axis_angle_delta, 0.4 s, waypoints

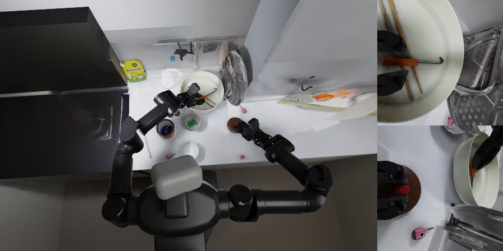R 428 -372 32, 65 37 -66, 49 -87 0, 21. L 614 -167 59, 37 -63 -68, -87 -50 0, 28. Camera 77 -49 1219, 29 -1 -96, -7 -100 -1

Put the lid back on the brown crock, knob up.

right position: -0.3 1.7 3.8; rotation: 0.51 0.24 0.83 0.7; gripper: 0.0
left position: -0.3 0.1 4.3; rotation: 0.19 0.74 0.65 0.4; gripper: 2.4
